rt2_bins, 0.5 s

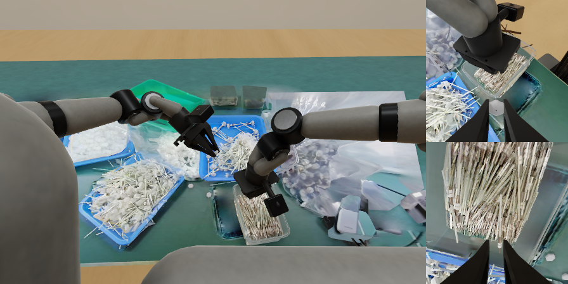R 377 -51 84, 0 -1 -100, -39 92 -1, 14. L 427 60 213, -41 -71 -57, -81 57 -13, 14. Base. Camera 64 61 621, 70 0 -72, 0 -100 0

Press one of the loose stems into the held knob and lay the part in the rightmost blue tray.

0 126 129 99 128 130 129 213 128 128 128 128 128 128 231 128 128 128
